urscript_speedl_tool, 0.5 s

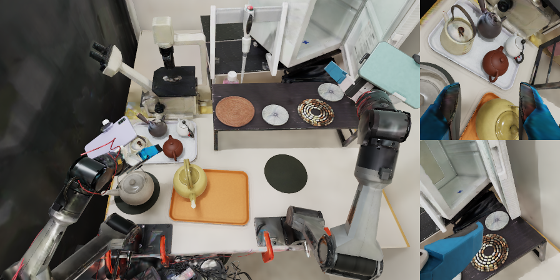R 380 466 506, 33 39 86, 84 28 -46, 110. L -217 701 391, 10 78 62, 81 -43 41, 74. Camera 905, -1 84 54, 100 1 0

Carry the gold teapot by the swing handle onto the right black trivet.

speedl(in_tool([0.000, 0.000, 0.000, 0.00, 0.00, 0.00]), a=5) # right
rq_move(58) # right
speedl(in_tool([-0.062, 0.095, -0.015, -0.28, -0.08, 0.68]), a=5) # left
rq_move(121) # left
